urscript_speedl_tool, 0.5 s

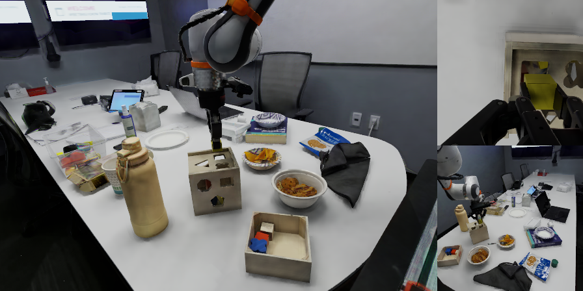R -32 299 666, 1 100 -1, 15 -1 -99, 29. Camera 476, -3 42 91, 100 8 0

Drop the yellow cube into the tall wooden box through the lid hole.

speedl(in_tool([0.009, 0.005, 0.028, 0.00, 0.00, 0.00]), a=5)
rq_move(255)
